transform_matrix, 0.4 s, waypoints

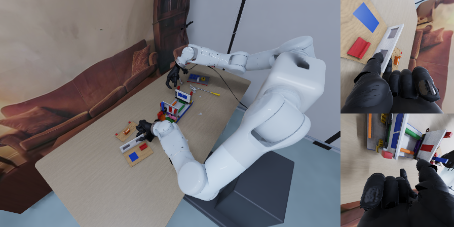R 560 -106 157, -43 74 -52, -75 2 66, 43, tips 1 -124 193, 2 -174 196, -6 -136 119, 4 -135 105, 26 -135 103. L 523 310 53, 15 46 -87, 95 -30 0, 21, tips 19 138 189, 20 169 186, -2 143 106, 14 142 90, 40 133 86. Camera 75 610 843, 39 -54 -75, -81 -59 0
right matrix: -0.498 -0.751 -0.433 0.560 -0.673 0.021 0.739 -0.106 -0.546 0.660 -0.516 0.157; gripper: 0.043; thumb: 0.001 -0.124 0.193; index: 0.002 -0.174 0.196; middle: -0.006 -0.136 0.119; ring: 0.004 -0.135 0.105; little: 0.026 -0.135 0.103
left matrix: 0.261 0.954 0.148 0.523 0.835 -0.300 0.461 0.310 0.485 0.004 -0.875 0.053; gripper: 0.021; thumb: 0.019 0.138 0.189; index: 0.020 0.169 0.186; middle: -0.002 0.143 0.106; ring: 0.014 0.142 0.090; little: 0.040 0.133 0.086

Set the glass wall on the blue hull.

right matrix: -0.498 -0.751 -0.433 0.560 -0.673 0.020 0.739 -0.106 -0.546 0.660 -0.516 0.157; gripper: 0.045; thumb: 0.001 -0.124 0.192
left matrix: 0.300 0.954 0.019 0.529 0.952 -0.301 0.052 0.327 0.055 0.003 -0.998 0.061; gripper: 0.023; index: 0.020 0.168 0.186; little: 0.039 0.133 0.086
